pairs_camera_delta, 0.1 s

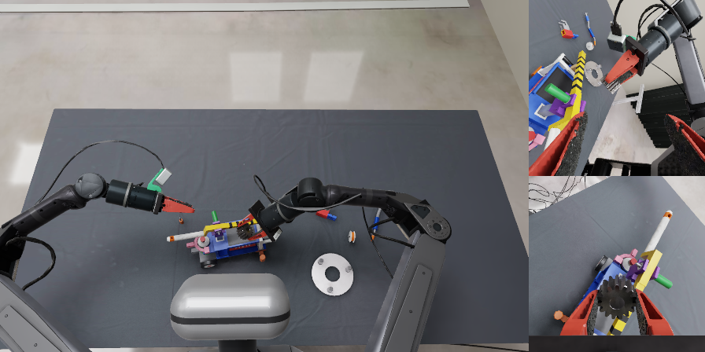R -51 152 981, -69 46 56, -59 -80 -7, 40. L -197 86 919, 93 24 28, 28 4 -96, 65. Camera 1208, 2 -45 -89

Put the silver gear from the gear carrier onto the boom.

R: position x=-15 y=-6 z=-6 rotation rx=-0.1 ry=-2.7 rz=+0.3 grip=-40 | L: position x=+0 y=+2 z=+2 rotation rx=+0.5 ry=+1.8 rz=+0.3 grip=+1
